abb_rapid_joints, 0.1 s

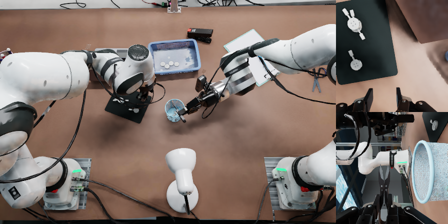R joints 4 37 32 -129 85 108 -71, 247 -15 156, -49 87 0, 0 0 -100, 17. L joints -52 14 6 -131 0 145 -106, 363 140 100, 1 2 -100, 86 -52 0, 42. Camera -46 29 1028, 32 2 -95, -1 -100 -2
T_ROB_R: MoveAbsJ [4.3,37.4,31.9,-128.5,84.5,108.2,-71.0], vmax, fine, tool0;
T_ROB_R: g_MoveTo 17.3;
T_ROB_L: MoveAbsJ [-52.0,13.6,5.8,-131.0,0.0,144.8,-106.4], vmax, fine, tool0;
T_ROB_L: g_MoveTo 42.4;

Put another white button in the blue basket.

T_ROB_R: g_MoveTo 16.6;
T_ROB_L: MoveAbsJ [-52.3,9.0,6.5,-139.9,-2.0,149.8,-113.4], vmax, fine, tool0;
T_ROB_L: g_MoveTo 41.8;
